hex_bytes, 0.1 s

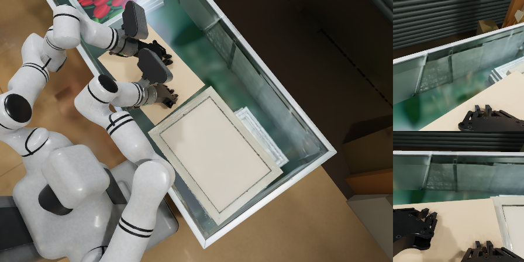R -73 857 314, 39 87 31, 63 0 -78, 15. L -90 859 433, 63 77 12, 20 -1 -98, 15. Camera 919, 0 97 23, 100 0 0

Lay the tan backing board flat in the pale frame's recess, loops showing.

8128BC8007FD80680FFFF8558A083B800800800FFF
